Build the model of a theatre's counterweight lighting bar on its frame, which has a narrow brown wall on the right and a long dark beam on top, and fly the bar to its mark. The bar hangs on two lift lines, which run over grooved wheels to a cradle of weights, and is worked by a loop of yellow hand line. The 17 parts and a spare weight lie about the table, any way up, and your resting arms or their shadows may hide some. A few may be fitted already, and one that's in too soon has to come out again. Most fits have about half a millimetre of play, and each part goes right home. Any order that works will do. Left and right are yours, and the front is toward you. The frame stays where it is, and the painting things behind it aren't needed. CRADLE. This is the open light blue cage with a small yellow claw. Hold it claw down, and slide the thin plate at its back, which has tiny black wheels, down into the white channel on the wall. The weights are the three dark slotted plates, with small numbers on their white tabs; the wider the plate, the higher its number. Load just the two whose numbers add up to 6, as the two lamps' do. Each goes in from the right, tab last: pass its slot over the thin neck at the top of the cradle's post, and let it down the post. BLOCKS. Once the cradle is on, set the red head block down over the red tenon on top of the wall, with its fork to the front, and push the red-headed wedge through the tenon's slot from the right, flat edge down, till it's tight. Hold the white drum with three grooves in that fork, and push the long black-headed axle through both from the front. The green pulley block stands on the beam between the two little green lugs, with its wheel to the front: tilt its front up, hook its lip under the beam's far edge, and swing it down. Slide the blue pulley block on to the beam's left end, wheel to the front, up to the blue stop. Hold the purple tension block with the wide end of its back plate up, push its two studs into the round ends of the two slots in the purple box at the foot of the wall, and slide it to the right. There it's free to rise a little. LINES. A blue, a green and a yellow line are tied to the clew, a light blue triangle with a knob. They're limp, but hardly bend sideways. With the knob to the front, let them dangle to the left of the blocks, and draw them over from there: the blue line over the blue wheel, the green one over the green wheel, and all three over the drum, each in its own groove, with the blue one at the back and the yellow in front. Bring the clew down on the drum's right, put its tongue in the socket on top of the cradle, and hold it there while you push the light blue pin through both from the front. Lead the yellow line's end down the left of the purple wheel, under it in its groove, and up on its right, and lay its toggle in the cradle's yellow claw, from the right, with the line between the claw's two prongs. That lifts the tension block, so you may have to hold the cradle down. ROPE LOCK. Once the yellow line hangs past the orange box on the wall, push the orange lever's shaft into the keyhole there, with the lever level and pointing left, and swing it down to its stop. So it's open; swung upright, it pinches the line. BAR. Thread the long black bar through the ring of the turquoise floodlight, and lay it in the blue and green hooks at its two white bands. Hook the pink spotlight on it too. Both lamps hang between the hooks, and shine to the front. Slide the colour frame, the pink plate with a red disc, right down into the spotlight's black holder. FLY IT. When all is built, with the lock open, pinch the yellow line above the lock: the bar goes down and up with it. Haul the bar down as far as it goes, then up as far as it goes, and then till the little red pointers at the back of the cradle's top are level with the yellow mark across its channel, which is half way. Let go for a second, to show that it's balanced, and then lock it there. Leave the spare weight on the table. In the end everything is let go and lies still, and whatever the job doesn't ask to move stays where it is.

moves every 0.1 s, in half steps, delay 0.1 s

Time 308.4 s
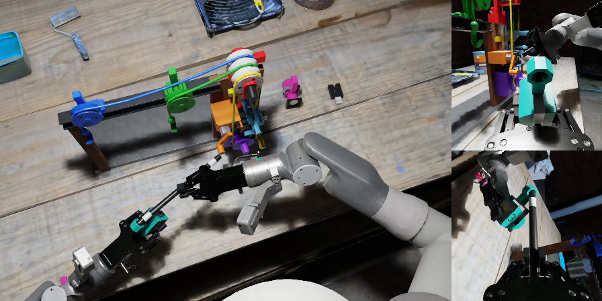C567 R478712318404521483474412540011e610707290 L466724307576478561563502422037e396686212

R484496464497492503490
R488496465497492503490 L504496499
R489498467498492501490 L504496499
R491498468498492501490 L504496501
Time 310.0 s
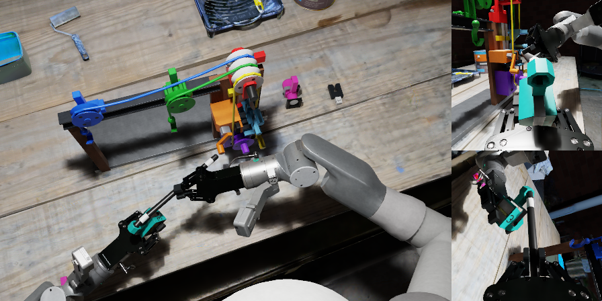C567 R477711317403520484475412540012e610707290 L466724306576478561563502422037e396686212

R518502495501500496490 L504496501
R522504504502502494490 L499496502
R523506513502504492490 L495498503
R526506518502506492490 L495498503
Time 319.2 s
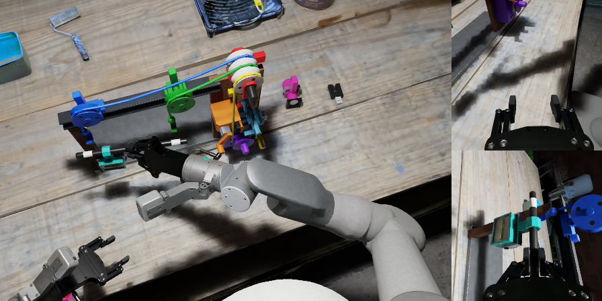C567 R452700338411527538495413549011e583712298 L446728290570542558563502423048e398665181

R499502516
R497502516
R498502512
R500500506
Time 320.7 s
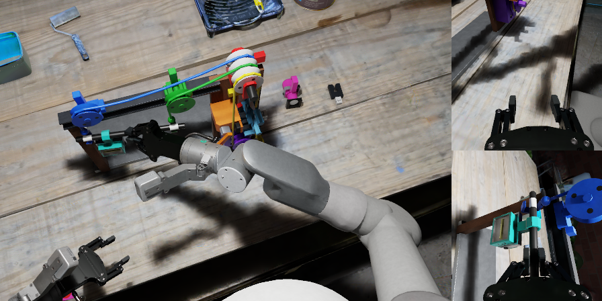C567 R451700347412527538495413549012e581710300 L446728290570542558563502423048e398665181

R498506508
R497508503
R498512501
R498512499
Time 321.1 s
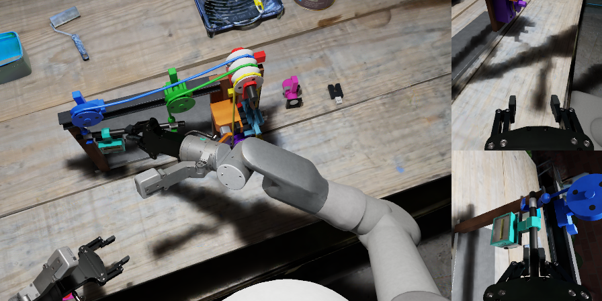C567 R451701348412526538496413549011e581710300 L446728290570542558563502423048e398665181

R500514500501498496490
R500516500502498494490
R500512500
R502506501
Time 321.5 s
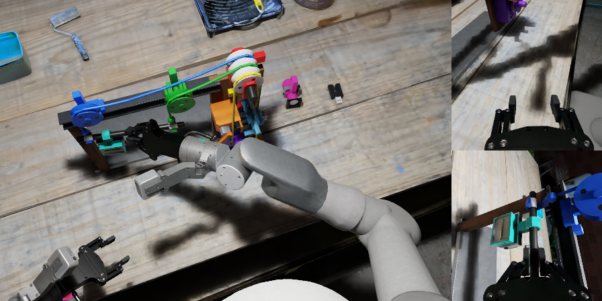C567 R451703348412528538493413549011e581710300 L446728290570542558563502423048e398665181

R502504501
R502504501
R502504501
R502504501
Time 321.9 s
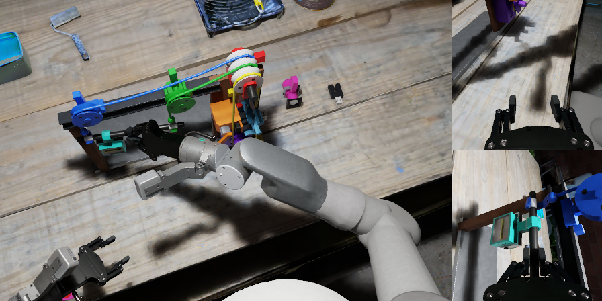C567 R451703348412528538493413549011e581710300 L446728290570542558563502423048e398665181

R502504501
hold
hold
hold
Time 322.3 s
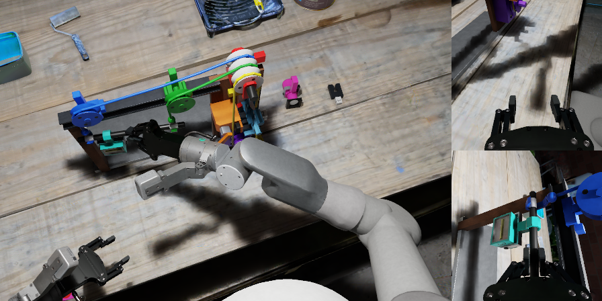C567 R451704348412528538493413549011e581710300 L446728290570542558563502423048e398665181

hold
hold
hold
hold
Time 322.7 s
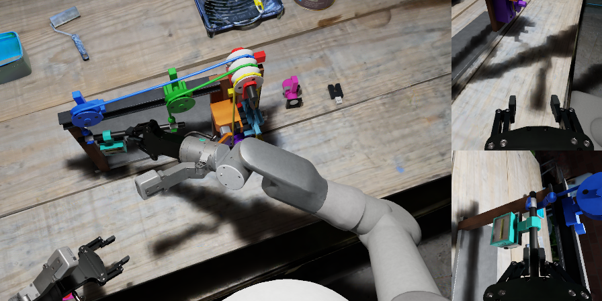C567 R451704348412528538493413549012e581710300 L446728290570542558563502423048e398665181

hold
hold
R500500500500500500519
R500500500500500500519
R500500500500500500515
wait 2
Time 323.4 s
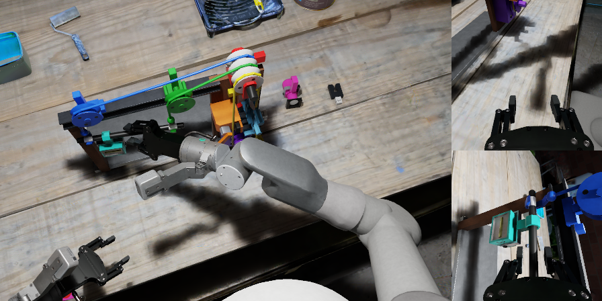C567 R451704348412528538493413549029e581710300 L446728290570542558563502423048e398665181

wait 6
R505492485
R510482467
R524474455501500496500
R537470453502498494500
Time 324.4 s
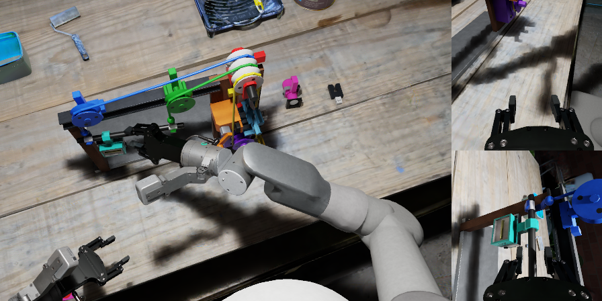C567 R453701343413530538492413549029e583710300 L446728290570542558563502423048e398665181

R528476471
R540482491505496489500
R559484499507492477500
R555478506508494480500
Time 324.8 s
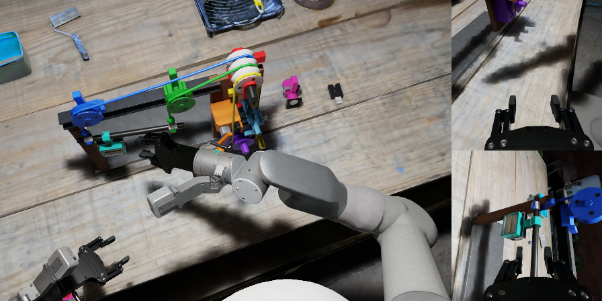C567 R463698338414538535481413546029e590705301 L446728290570542558563502423048e398665181

R556476508510494482500
R564480503511490478500
R560480508510494480500
R560480508508494481505
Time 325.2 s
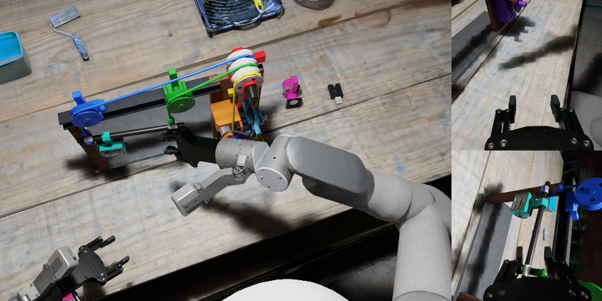C567 R475695339419548534466415540029e599697304 L446728290570542558563502423048e398665181

R567480506509492478505
R562480510510494480500
R558480509510492480500
R567482508509492478500
